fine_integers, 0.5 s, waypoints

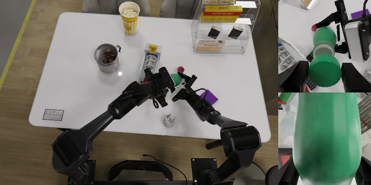R 437 -124 139, 82 53 -21, 51 -51 69, 62. L 347 -44 262, 51 -47 -72, -83 -48 -28, 40. Camera 13 40 978, 38 1 -92, 6 -100 1
43701,-12413,13904,18234,14782,18851,6152,34723,-4441,26191,23501,-15225,11199,4013

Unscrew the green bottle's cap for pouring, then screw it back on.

43681,-12417,13877,18243,14786,18845,5084,36313,-5673,24490,23673,-15317,10966,2766
